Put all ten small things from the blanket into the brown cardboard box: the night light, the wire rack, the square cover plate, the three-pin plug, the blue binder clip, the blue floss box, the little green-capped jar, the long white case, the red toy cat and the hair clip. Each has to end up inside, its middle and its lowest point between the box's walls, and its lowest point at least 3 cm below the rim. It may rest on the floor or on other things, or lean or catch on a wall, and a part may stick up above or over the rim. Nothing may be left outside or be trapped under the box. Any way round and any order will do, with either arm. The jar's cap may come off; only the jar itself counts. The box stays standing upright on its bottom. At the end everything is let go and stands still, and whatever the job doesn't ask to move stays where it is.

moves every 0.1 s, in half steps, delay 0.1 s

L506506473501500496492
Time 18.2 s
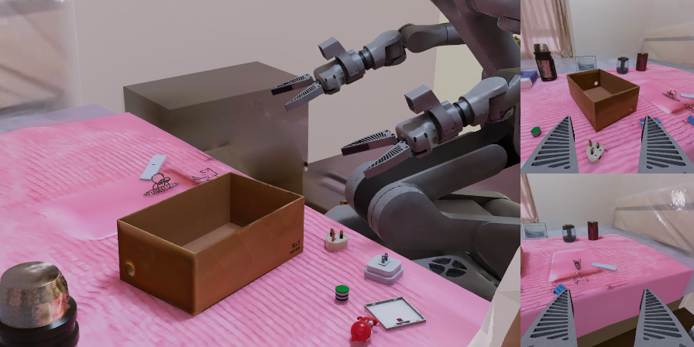C522 R516668785410536475472497596119e676617810 L553664660410534474472500596119e704616721

L514512446503498490492
L513510437505498491500e501538450
L509508438504498493500e505536435
L507512442500500492500
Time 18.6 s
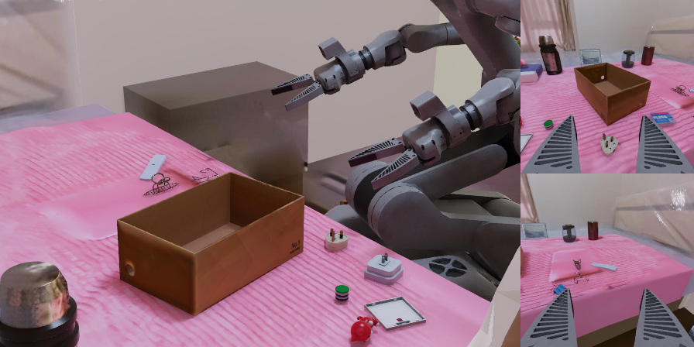C522 R516668785410536475472497596119e676617810 L557667649412540473471499596110e704621716

L508510440502498494500
L508512440504498493500e493534441
L511514438505498491500e494530429
L511516438504500489500
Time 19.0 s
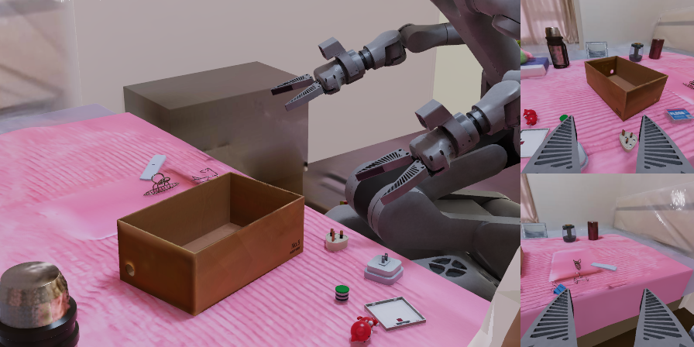C522 R516668785410536475472497596119e676617810 L560669636416546473469499595110e702628705

L509514438504498487500
L506514439505498485500
L506512441505500483500
L506512439508500481500
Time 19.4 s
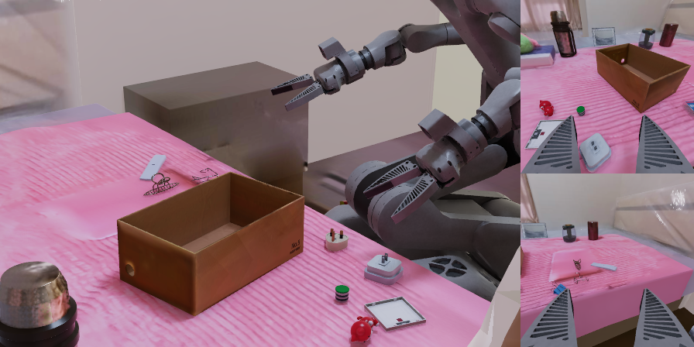C522 R516668785410536475472497596119e676617810 L563673622422556473467500594110e697636690

L506514439508498480500
L507514437508498475500e484448347
L507512437508500473500e504386330
L520520420509498465500e499344318
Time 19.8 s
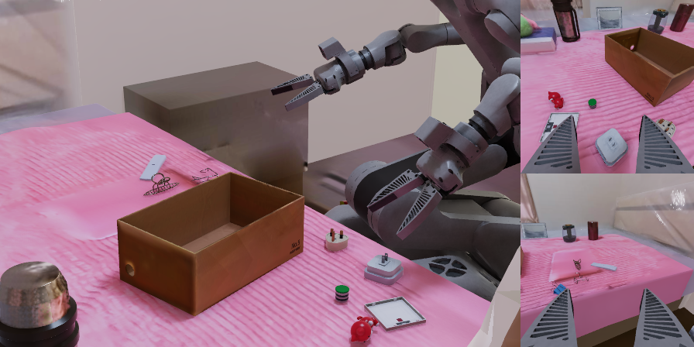C522 R516668785410536475472497596119e676617810 L564677612430567476466499594110e690635667

L528526410510496459500e474328318
L525524405511496457500e446332335
L519522403510498459500e425346362
L509508438503500476500e449402426
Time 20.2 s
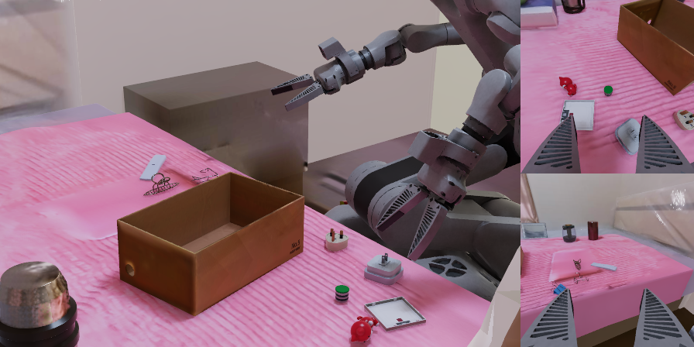C522 R516668785410536475472497596119e676617810 L569682598447583481464498593110e687613642

L504510459502500486500
L507518464504498487500
L508518461505498485500e457436468
L503508478503500490500e473440479
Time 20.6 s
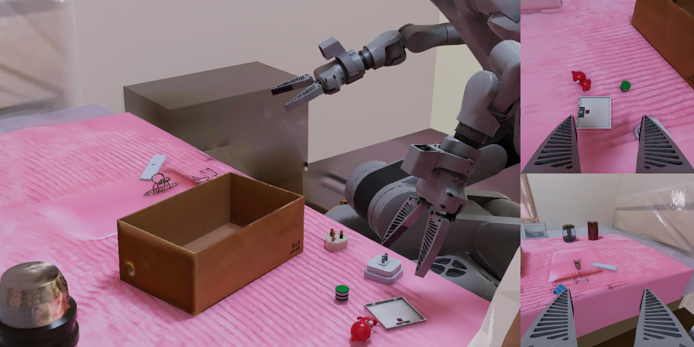C522 R516668785410536475472497596119e676617810 L570685589458589483463500593110e678599631

L502514488502502494500
L501520490
L501518482501500496500
L500514485e482462490
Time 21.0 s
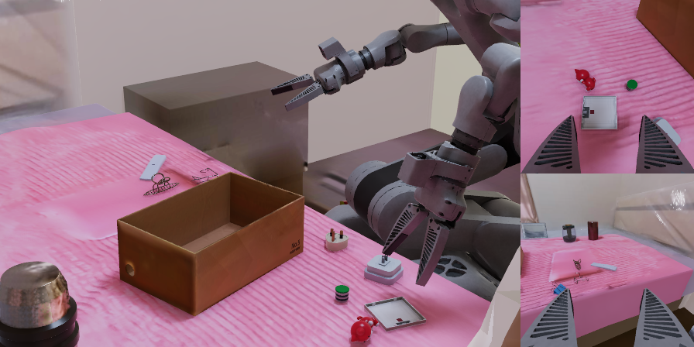C522 R516668785410536475472497596119e676617810 L570687585461591485463500593110e674591628

L500510487e485460493
L507518498502500494500
L505514497
L499508496
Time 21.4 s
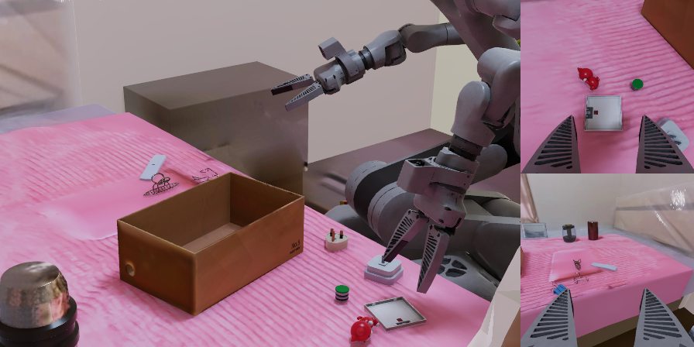C522 R516668785410536475472497596119e676617810 L570689583463592485463500593110e671586627

L500510494
L500506492e489484496
L501504496e492486498
L505508506
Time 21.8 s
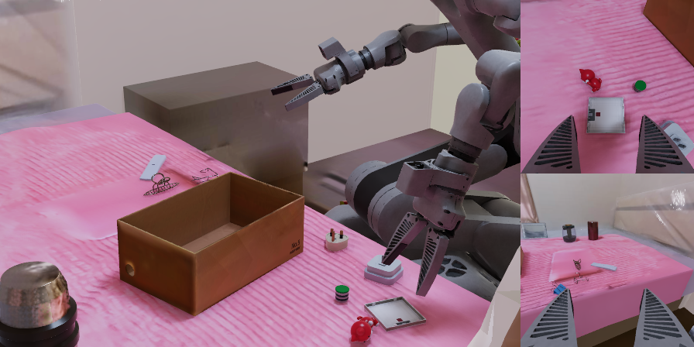C522 R516668785410536475472497596119e676617810 L570690581463592485463501593110e670584626

L503504505
L501502504
L501502504
hold
hold
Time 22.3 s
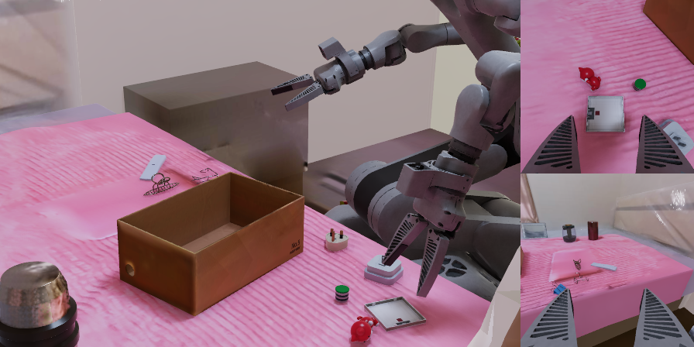C522 R516668785410536475472497596119e676617810 L570690582463592485463500593110e669584626

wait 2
L495524494
L493544489
L493542483
L493532483
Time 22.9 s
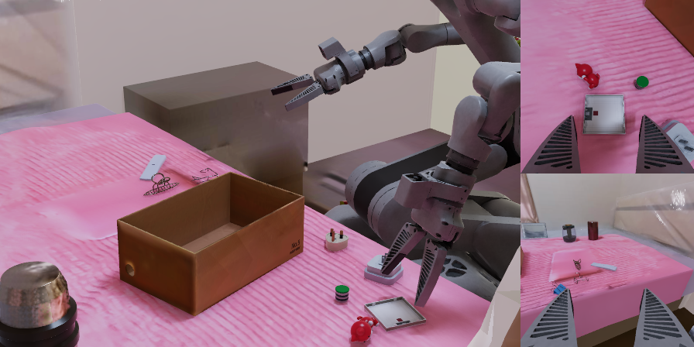C522 R516668785410536475472497596119e676617810 L569696582463592486463499593110e667584625

L494526486
L495520488
L499510491
L498508493
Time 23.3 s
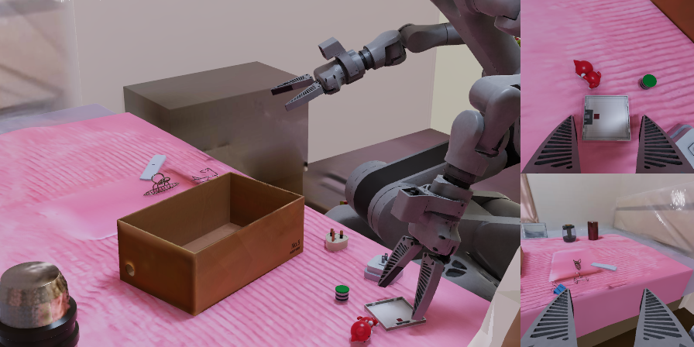C522 R516668785410536475472497596119e676617810 L568701580463592486463499593110e664584624

L498512493
L496512493
L495510494
L497508495e494516498
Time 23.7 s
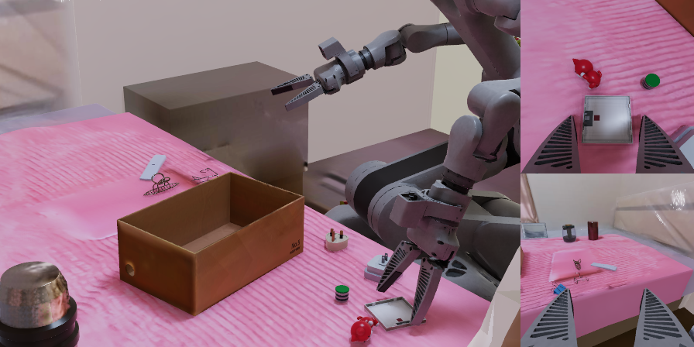C522 R516668785410536475472497596119e676617810 L567704580463592486463500593110e663585624

L497508495e496518499
L490498493
L494496494
L498496493
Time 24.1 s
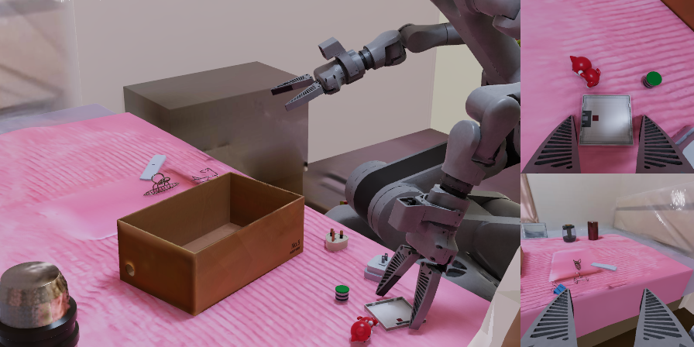C522 R516668785410536475472497596119e676617810 L567706580463592486463499593110e663587624

L498496493
L498496493
L498496493
L500498494
hold
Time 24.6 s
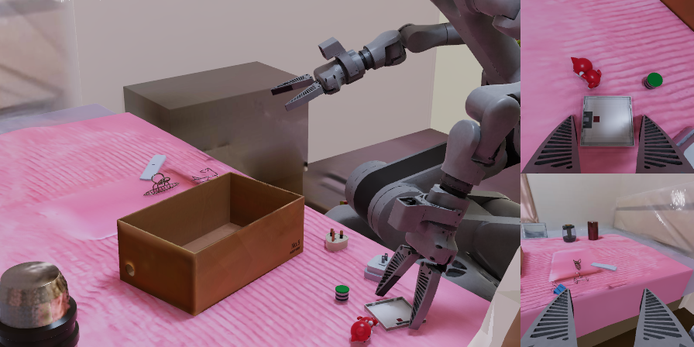C522 R516668785410536475472497596119e676617810 L567706579463592485463500593110e662587624

hold
hold
hold
L500500500501500498460
L500500500501500498460
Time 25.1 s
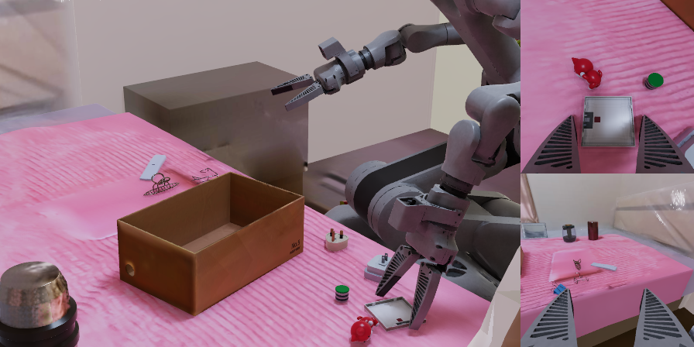C522 R516668785410536475472497596119e676617810 L567705579463592485463500593100e662586624

L501502502501500498460
L501502504502500501460
L501502504502500501460
L501502502500500500460
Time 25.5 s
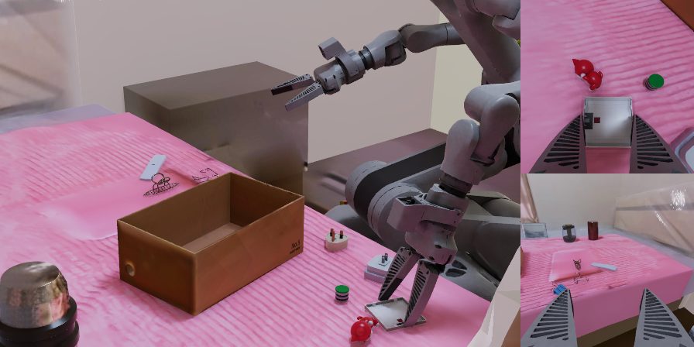C522 R516668785410536475472497596119e676617810 L567705579463592485463500593082e662586624

L499480502
L499458504
L489426507
L481404513
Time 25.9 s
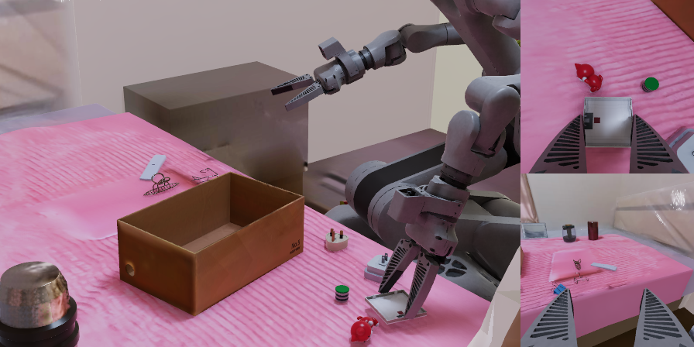C522 R516668785410536475472497596119e676617810 L566699579464592485463500593082e663586624

L485440508
L495482503
hold
hold
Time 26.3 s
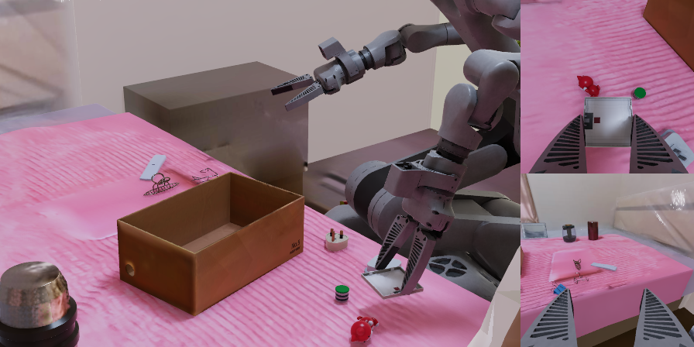C522 R516668785410536475472497596119e676617810 L565690580464592485463500593082e664584624

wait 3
L476480509500498500490
L457462518
L447458517500496500490
L444464518500494500490
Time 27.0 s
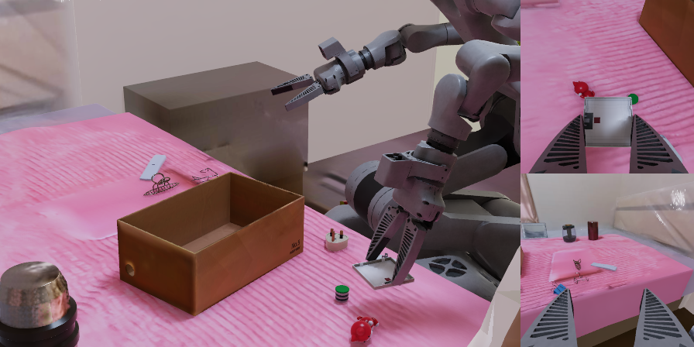C522 R516668785410536475472497596119e676617810 L559685583464592485462500592082e660582624

L442470520498494499490
L440472519498494499490
L440474519498492499490
L416442514496490507490
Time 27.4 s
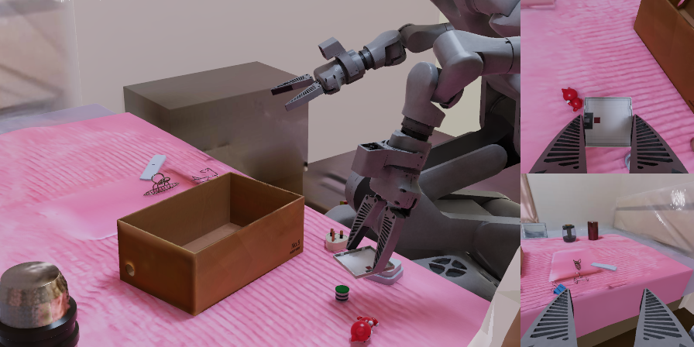C522 R516668785410536475472497596119e676617810 L552683589468593485458500591082e651580622

L397426516495490509490e444512485
L392422519497488510490e436510483
L383418521497486510490e429510478
L377414525497486510490e423500478
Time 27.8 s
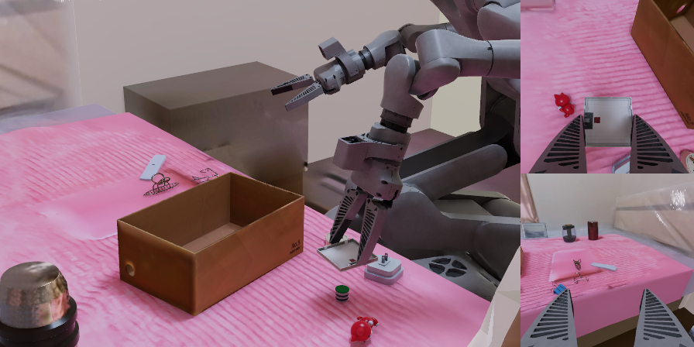C522 R516668785410536475472497596119e676617810 L544681592470594483453501588082e644583620

L373414532497484510490e416470481
L368410535497484510490e414440482
L368406535495482509490e406412486
L392412525495486509490e426416490
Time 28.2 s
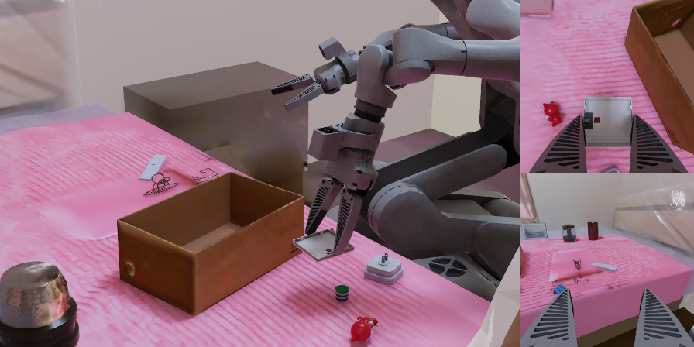C522 R516668785410536475472497596119e676617810 L532678596470594482449500586082e635582618

L387406526495484509490e418400496
L382404529495482509490e406386505
L376402529493480508490e397378515
L373400524491478508490e390376525
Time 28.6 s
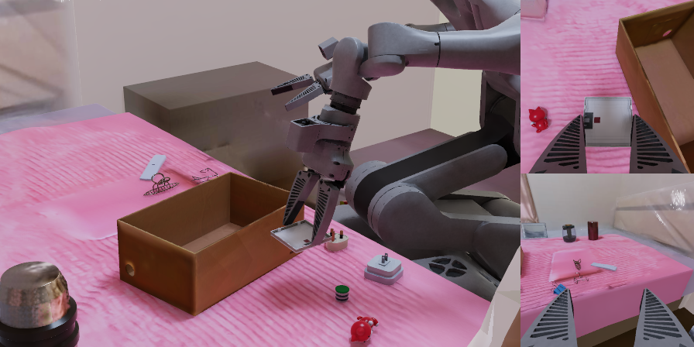C522 R516668785410536475472497596119e676617810 L522676603471594482445499583082e624575617

L373396513489478507490e386376536
L377402506487478509490e390388546
L380410503487482509490e399410551
L391428513493490510490
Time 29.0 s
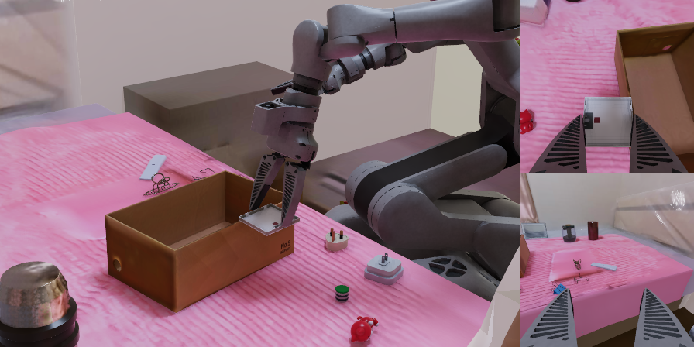C522 R516668785410536475472497596119e676617810 L504667608473593477435500576082e607562622

L426482523497492503490
L436508524498492499490
L437516527500492500490e423490552
L444530525500494500490e428496551
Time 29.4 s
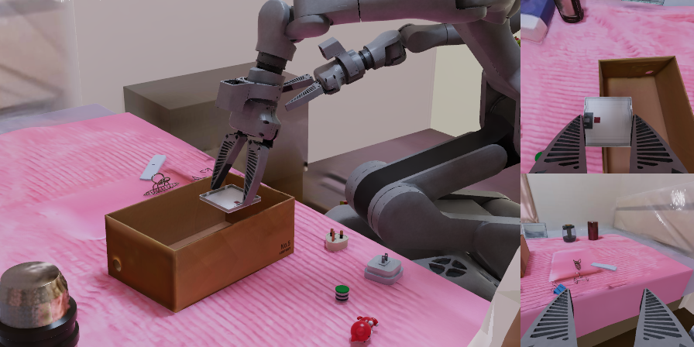C522 R516668785410536475472497596119e676617810 L489663612472592473431500572082e592556630

L439528521
L459552517
L480572511
L491574501
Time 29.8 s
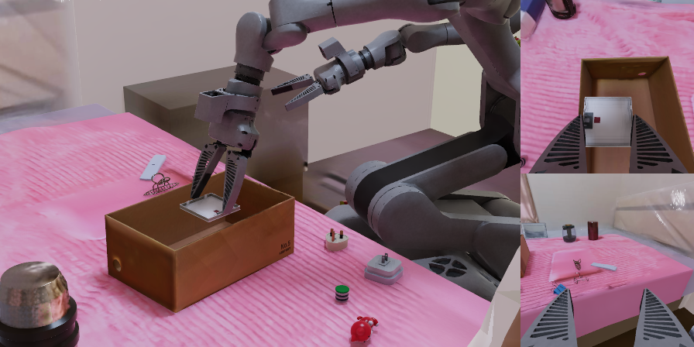C522 R516668785410536475472497596119e676617810 L479670617472592473430499571082e581558637

L499576496
L502578494
L502578494
L504572495
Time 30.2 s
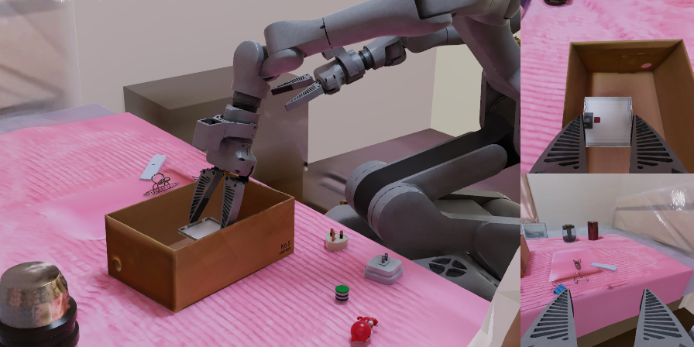C522 R516668785410536475472497596119e676617810 L478684617472592473430499571082e577565639

L504560495
L502548492
L502530492
L502526494
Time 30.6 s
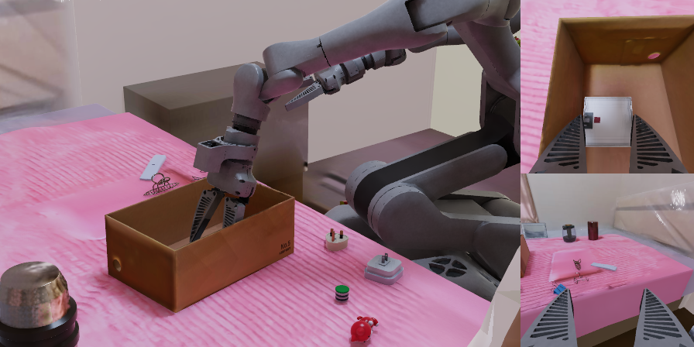C522 R516668785410536475472497596119e676617810 L478694617472592473429499571082e574570640

L500526494
L500526494
L500522494
L500518492
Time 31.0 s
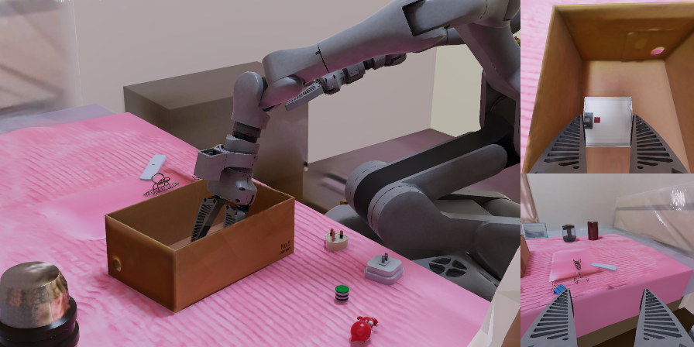C522 R516668785410536475472497596119e676617810 L478698617472592473429499571082e573573641

L502516492
L502516494
L500516494
L500516494
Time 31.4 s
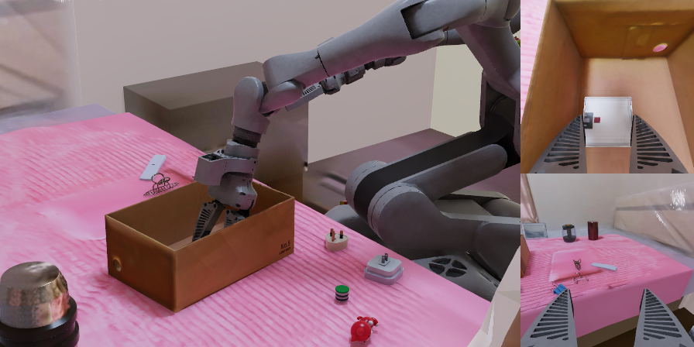C522 R516668785410536475472497596119e676617810 L478701617472592473429499571082e573574641

L500512492
L500508492
L500504494
L502504494
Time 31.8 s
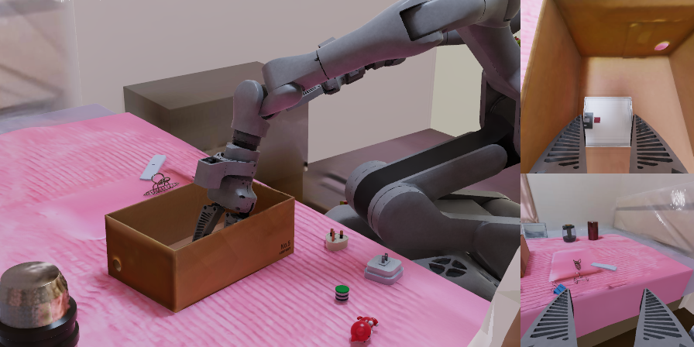C522 R516668785410536475472497596119e676617810 L478702617472592473429499571082e572575641

L502504494
L501504496
hold
hold
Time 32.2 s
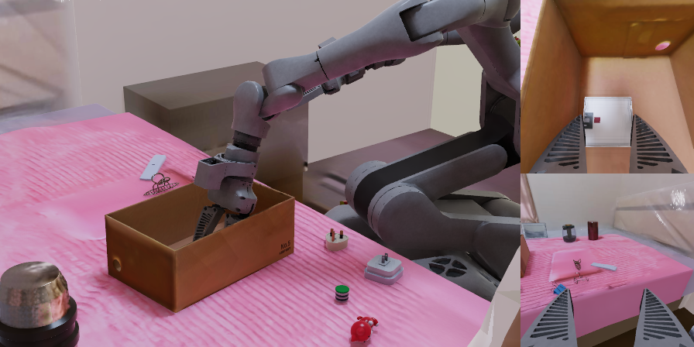C522 R516668785410536475472497596119e676617810 L478702617472592473429500571082e572575642

hold
hold
L501500498500498500528
L500500500500498500528
L500500500501500498525
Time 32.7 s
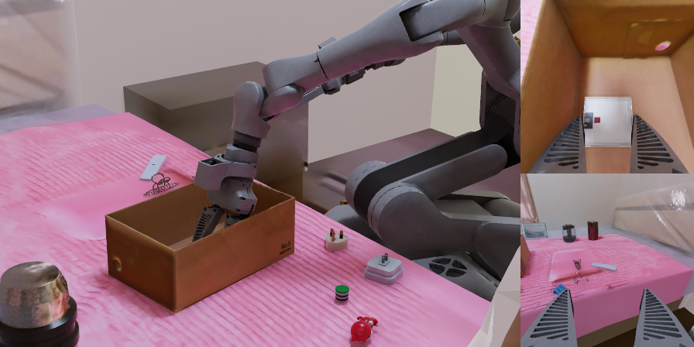C522 R516668785410536475472497596119e676617810 L478702616472592472429500571094e572575642

L500500500501500498505
L501500504
L500500506
L501500504
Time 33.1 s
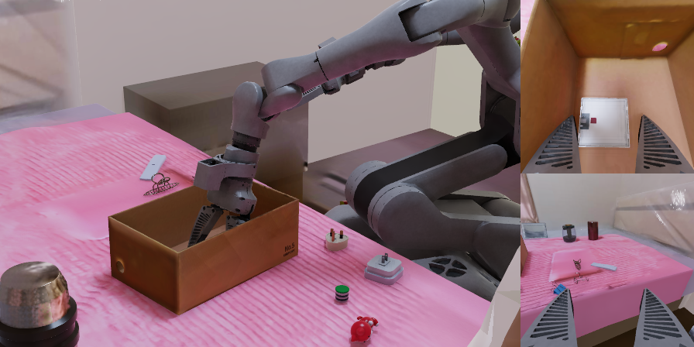C522 R516668785410536475472497596119e676617810 L478702616473592472429500571108e572575642

hold
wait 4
L501456504
L502412507
L500388513
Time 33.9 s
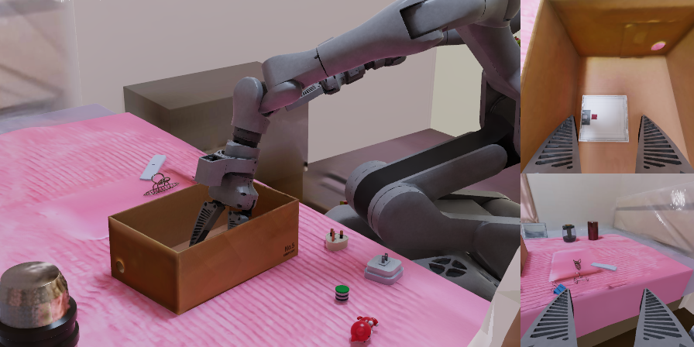C522 R516668785410536475472497596119e676617810 L480698617474592473429501571108e573573641

L505388518
L508398530
L512408537
L514430542499502504500
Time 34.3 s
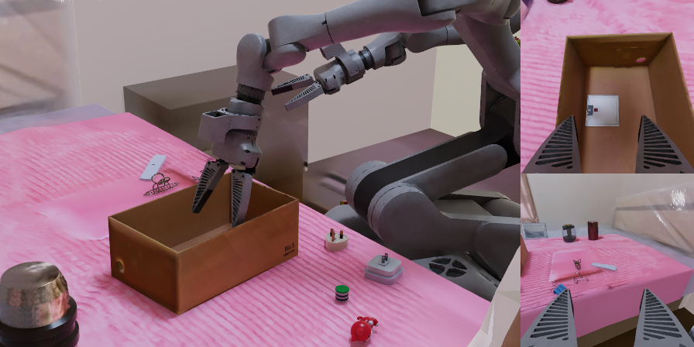C522 R516668785410536475472497596119e676617810 L482678623474593473429501571108e580561637

L517446547498504506500
L521460555499506504500
L524468558499506504500e519456506
L524476558497506503500
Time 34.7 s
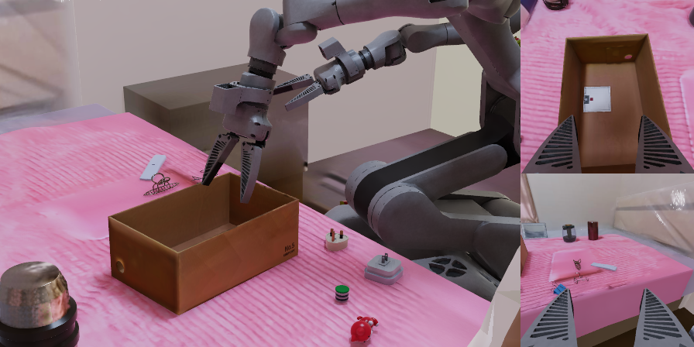C522 R516668785410536475472497596119e676617810 L487669633472592473432501573108e585554635

L518474564498508506500
L525486562499508504500
L527490561498508501500e506468514
L527494563497508503500e503468518
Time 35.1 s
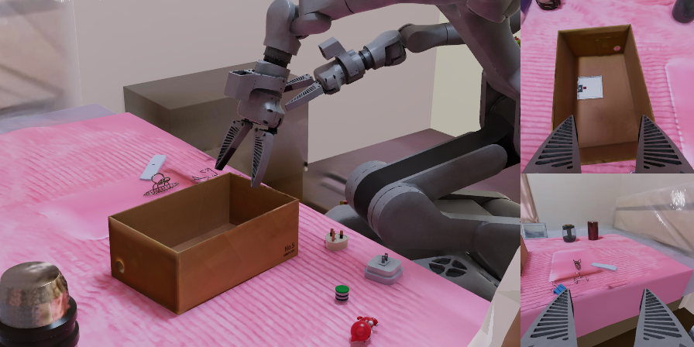C522 R516668785410536475472497596119e676617810 L492666646469591474436500577108e588548636

L522492565498510506500
L524496566499510504500
L527502563497510503500
L525506562497510503500e490476526
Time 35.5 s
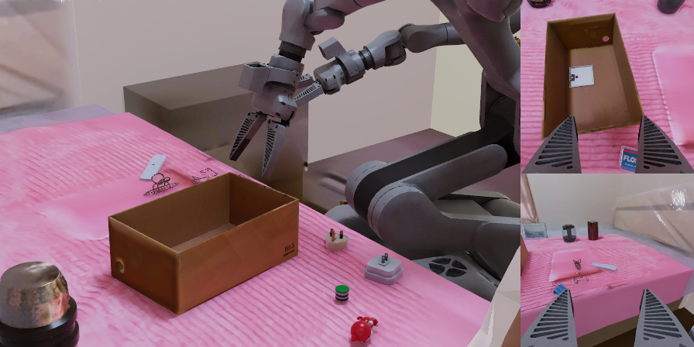C522 R516668785410536475472497596119e676617810 L498666660466591475441500581108e588544639

L523506561497510503500e486474531
L522508563498510506500
L527518563499510504500
L526526558499510504500
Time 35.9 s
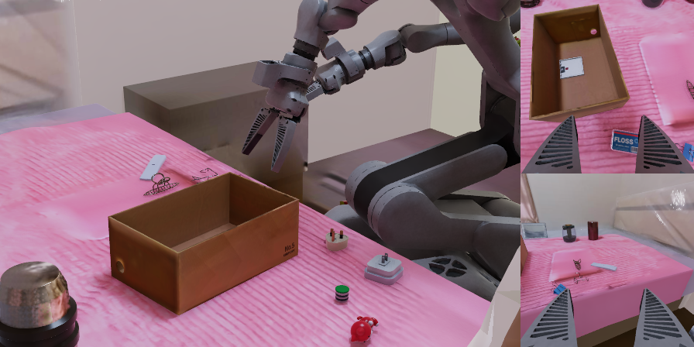C522 R516668785410536475472497596119e676617810 L504668672462589476446500584108e585541644

L524532558499510504500e465498538
L523540555499508504500e461502545
L522544551498508501500
L514530529
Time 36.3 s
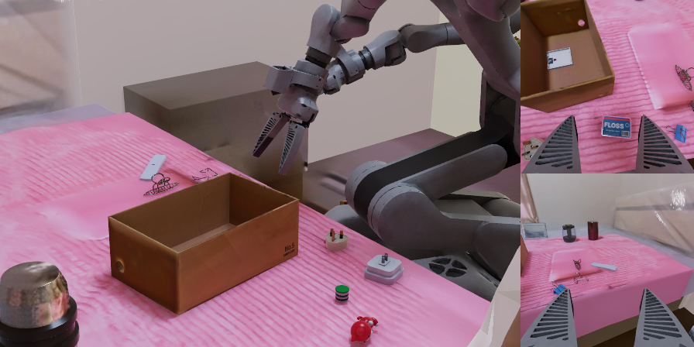C522 R516668785410536475472497596119e676617810 L509675683459588477451500587108e579542650

L509530524499504502500
L506532527499504504500
L512536529e471514533
L505522516499504502500e484502524
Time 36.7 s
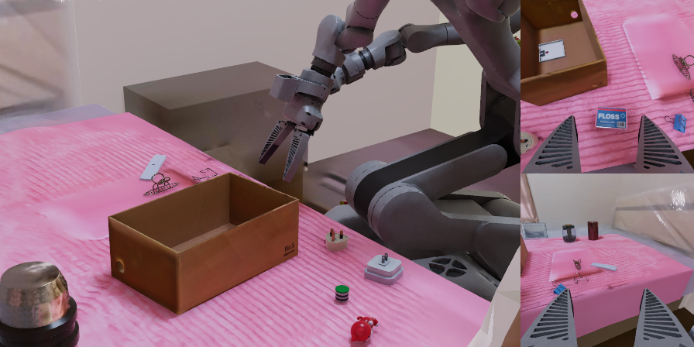C522 R516668785410536475472497596119e676617810 L512681689458588478454500589108e573545655

L503520509
L500522506
L500522506
L496516505
